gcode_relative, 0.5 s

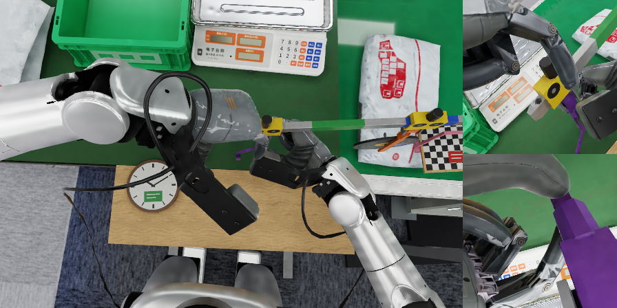R 396 -65 185, 1 76 -65, 100 3 5, 17, tips 64 141 100, 66 139 130, 26 100 80, 22 99 84, 8 124 87. L 308 -18 374, -22 -12 -97, -48 88 0, 65, tips 47 -114 133, 25 -156 151, -11 -109 87, -17 -112 85, -26 -133 88. Camera 209 -22 908, 20 2 -98, 9 -100 0

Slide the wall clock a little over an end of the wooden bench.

T1 G91 G1 X-0.2 Y-35.1 Z18.6 A0.0 B0.1 C0.0 S22.0
T2 G91 G1 X-9.7 Y35.0 Z-48.4 A-1.2 B3.9 C7.4 S69.6
